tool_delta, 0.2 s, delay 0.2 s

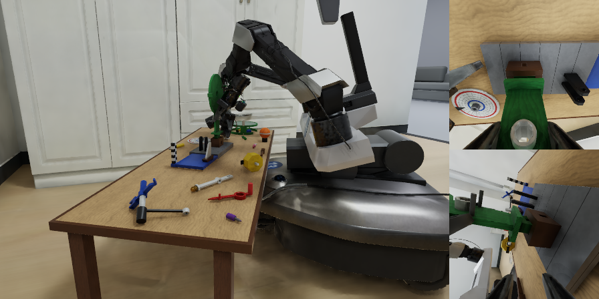R 17 236 1205, 6 30 -95, -24 93 28, 31. L -29 167 1144, -52 84 17, -30 0 -95, 44. Camera 600, 0 25 97, 100 0 0

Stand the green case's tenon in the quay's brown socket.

R500500500500500500499 L506500507500501501456
